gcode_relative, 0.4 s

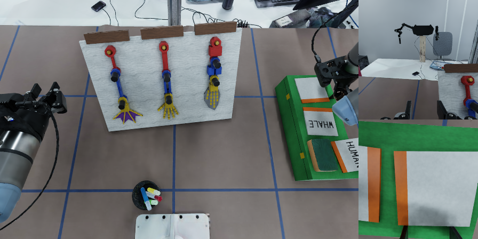R 571 -624 115, 2 -26 -97, 100 8 0, 67. L 462 326 331, 92 10 -37, 11 -99 0, 44. Camera 199 -14 797, 34 -2 -94, -1 -100 2

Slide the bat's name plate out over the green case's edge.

T1 G91 G1 X4.3 Y6.5 Z-0.2 A0.0 B0.0 C3.6 S67.3
T2 G91 G1 X0.0 Y0.0 Z0.0 A0.0 B0.0 C0.0 S43.9
